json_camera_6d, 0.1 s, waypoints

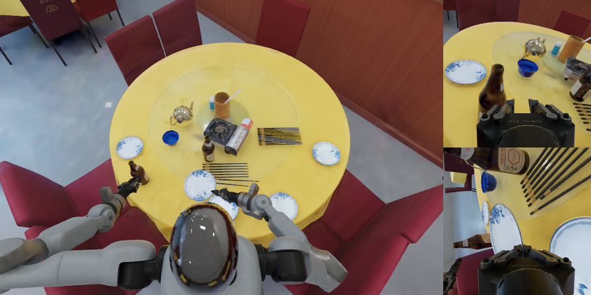R -46 225 1294, -74 -8 66, 46 66 60, 3. L -414 148 1257, 21 -43 88, 96 -8 -27, 26. Camera 1352, -1 -52 -86
{"right": {"position": [-0.046, 0.225, 1.294], "rotation": [0.487, -0.747, 0.452, 0.459, 0.659, 0.596], "gripper": 0.003}, "left": {"position": [-0.414, 0.148, 1.257], "rotation": [-0.186, -0.897, -0.401, 0.961, -0.081, -0.266], "gripper": 0.026}}

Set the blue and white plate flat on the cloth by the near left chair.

{"right": {"position": [-0.046, 0.225, 1.294], "rotation": [0.488, -0.748, 0.451, 0.460, 0.659, 0.595], "gripper": 0.000}, "left": {"position": [-0.326, 0.195, 1.252], "rotation": [-0.513, -0.836, -0.193, 0.794, -0.378, -0.475], "gripper": 0.026}}
